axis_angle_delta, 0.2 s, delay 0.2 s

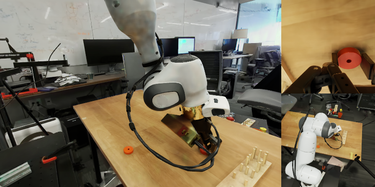R 613 -117 16, 32 -6 -95, 19 98 0, 35. Camera 206 -346 367, 51 80 -30, 84 -55 -5

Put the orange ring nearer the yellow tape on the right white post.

position: 0.1 0.1 2.5; rotation: 0.58 -0.74 -0.34 0.2; gripper: 0.0
